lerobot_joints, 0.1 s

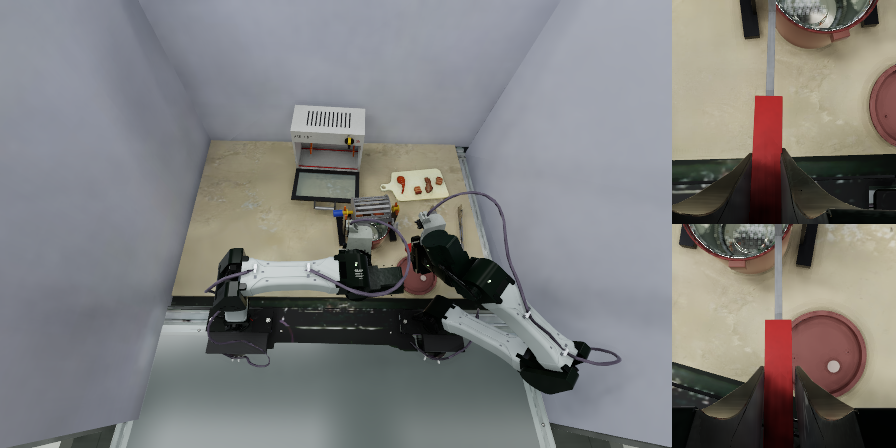R joints 47 36 51 -61 21 22, 154 -216 217, 70 23 -67, 28 -96 -3, 18. L joints -86 103 97 -76 -46 -81, 125 -44 210, 73 -4 -69, -3 -100 3, 18. Camera -156 20 979, 47 -1 -88, 1 -100 2
{"right_j1.pos": 47.4, "right_j2.pos": 36.2, "right_j3.pos": 50.7, "right_j4.pos": -60.5, "right_j5.pos": 21.5, "right_j6.pos": 21.9, "right_grip.pos": 21, "left_j1.pos": -86.1, "left_j2.pos": 103.2, "left_j3.pos": 97.2, "left_j4.pos": -75.9, "left_j5.pos": -46.5, "left_j6.pos": -81.4, "left_grip.pos": 20}

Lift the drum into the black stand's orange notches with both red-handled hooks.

{"right_j1.pos": 23.9, "right_j2.pos": 29.9, "right_j3.pos": 45.3, "right_j4.pos": -58.8, "right_j5.pos": 8.0, "right_j6.pos": 6.3, "right_grip.pos": 0, "left_j1.pos": -87.5, "left_j2.pos": 94.5, "left_j3.pos": 87.4, "left_j4.pos": -78.4, "left_j5.pos": -46.1, "left_j6.pos": -83.5, "left_grip.pos": 0}
